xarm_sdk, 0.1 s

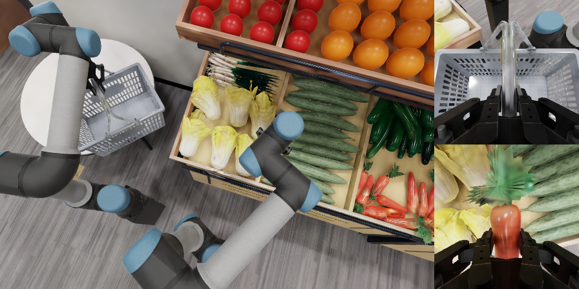R 454 -226 453, 15 4 -99, -13 -99 -6, 31. L 323 440 502, -26 -42 -87, -85 52 1, 17. Camera 94 -199 1331, 29 16 -94, 48 -88 0
right.set_servo_cartesian([454.1, -225.6, 453.3, -176.4, -8.0, -7.7])
right.set_gripper_position(315)
left.set_servo_cartesian([323.2, 439.6, 502.1, 179.6, -30.0, -121.2])
left.set_gripper_position(175)

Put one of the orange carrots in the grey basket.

right.set_servo_cartesian([452.3, -212.3, 453.3, -176.3, -8.0, -6.1])
right.set_gripper_position(0)
left.set_servo_cartesian([323.1, 439.7, 502.2, 179.7, -29.9, -121.2])
left.set_gripper_position(3)
